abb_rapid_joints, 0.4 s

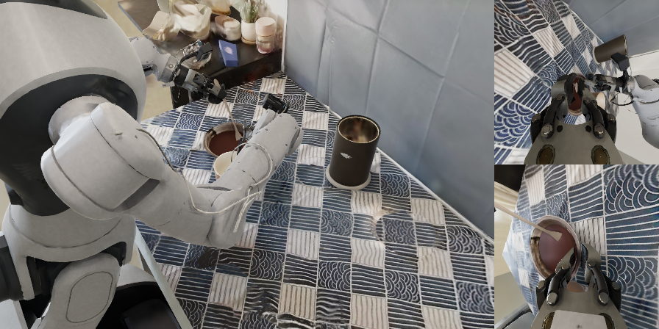R joints -51 -92 53 -59 -49 -11 56, 454 110 38, 16 66 -74, 63 -64 -44, 10. L joints 95 -68 -98 -98 16 -9 -46, 436 262 122, 71 -54 -44, -4 -66 75, 3. Camera -67 -713 938, 36 61 -71, 86 -52 0
T_ROB_R: MoveAbsJ [-51.3,-91.8,52.7,-59.3,-49.3,-11.3,56.1], vmax, fine, tool0;
T_ROB_R: g_MoveTo 10.1;
T_ROB_L: MoveAbsJ [94.8,-67.7,-98.1,-97.6,16.3,-9.2,-45.7], vmax, fine, tool0;
T_ROB_L: g_MoveTo 2.5;

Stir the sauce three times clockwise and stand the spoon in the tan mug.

T_ROB_R: g_MoveTo 0.0;
T_ROB_L: MoveAbsJ [101.1,-72.2,-99.4,-101.3,12.0,-4.7,-45.6], vmax, fine, tool0;
T_ROB_L: g_MoveTo 0.0;
